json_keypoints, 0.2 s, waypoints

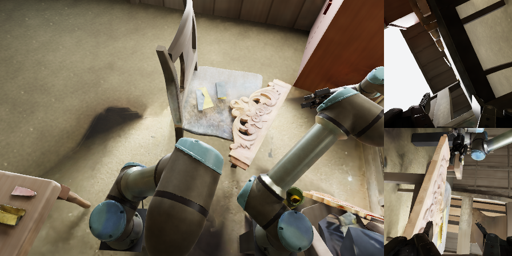R 593 -492 125, -12 96 -24, -8 23 97, 62. L 321 -3 35, 99 -15 -2, 4 43 -90, 62. Camera -102 36 994, 51 1 -86, 5 -100 2
{"right": {"points": [608.1, -607.5, 153.7, 596.7, -501.2, 85.6, 589.9, -482.6, 164.9]}, "left": {"points": [202.3, 14.7, 37.6, 322.8, 14.6, -2.1, 319.1, -21.0, 71.6]}}

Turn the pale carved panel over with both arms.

{"right": {"points": [627.1, -604.0, 77.8, 614.8, -489.2, 25.4, 612.3, -481.5, 107.2]}, "left": {"points": [224.2, -14.2, 23.0, 337.7, -54.2, -17.2, 329.8, -72.3, 62.8]}}
